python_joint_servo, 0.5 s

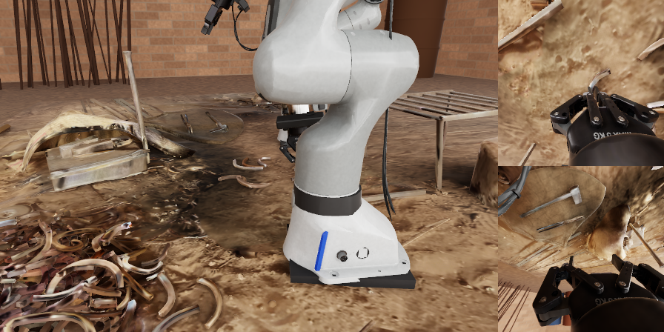R joints -3 -64 -6 -160 -2 127 -7, 354 -431 406, 50 1 -86, -2 100 0, 88. L joints -76 12 -11 -151 -11 154 21, -4 -6 18, -13 12 -98, 98 -12 -14, 10. Camera 98 936 383, 6 -94 -35, -100 -6 0
right.servo_j([-0.051, -1.110, -0.104, -2.797, -0.034, 2.212, -0.115])
right.gripper.move(0.088)
left.servo_j([-1.334, 0.210, -0.194, -2.631, -0.197, 2.694, 0.370])
left.gripper.move(0.010)

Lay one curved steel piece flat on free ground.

left.servo_j([-1.334, 0.210, -0.194, -2.631, -0.196, 2.694, 0.371])
left.gripper.move(0.026)
